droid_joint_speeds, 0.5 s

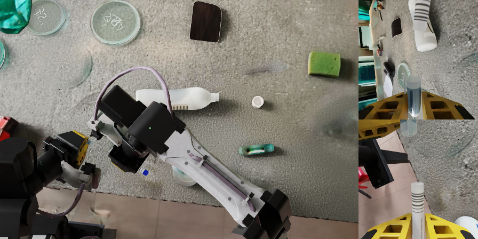R joints 57 118 121 -80 -20 -4, 189 119 202, -18 37 -91, 86 -39 -32, 10. L joints 5 33 36 -43 32 100, 215 216 197, 70 -46 -55, -57 10 -81, 11. Camera 53 -19 1049, 27 3 -96, 12 -99 0

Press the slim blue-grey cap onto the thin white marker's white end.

[-0.01, 0.05, 0.06, -0.03, -0.01, -0.01, 1.00, -0.21, -0.05, -0.02, 0.03, -0.17, -0.12, 1.00]
